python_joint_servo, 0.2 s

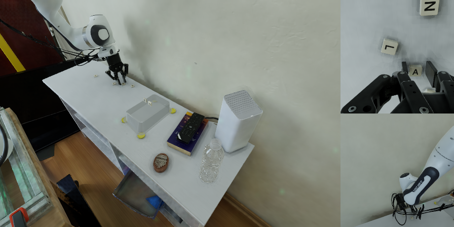R joints 37 61 -14 -89 -1 142 126, 589 238 14, -2 -24 -97, 100 -9 0, 33. Camera 191 -573 577, 50 51 -70, 70 -72 -3
arm.servo_j([0.652, 1.070, -0.244, -1.552, -0.022, 2.472, 2.198])
arm.gripper.move(0.033)

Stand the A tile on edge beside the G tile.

arm.servo_j([0.652, 1.068, -0.243, -1.555, -0.024, 2.474, 2.194])
arm.gripper.move(0.000)
